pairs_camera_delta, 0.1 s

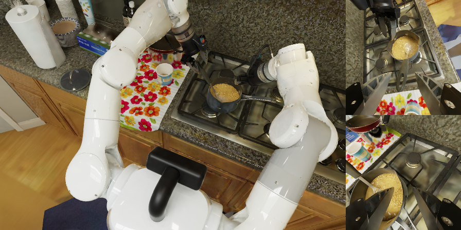R 306 -147 1001, -29 8 95, 94 -14 30, 41. L 125 -205 959, 46 55 70, -58 78 -23, 56. Camera 886, 0 -56 -83

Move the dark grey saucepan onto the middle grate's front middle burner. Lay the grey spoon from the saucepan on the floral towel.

R: position x=-3 y=+19 z=+24 rotation rx=-0.6 ry=-0.2 rz=+0.1 grip=-1 | L: position x=+7 y=+14 z=+19 rotation rx=-0.2 ry=-0.2 rz=+0.1 grip=-1
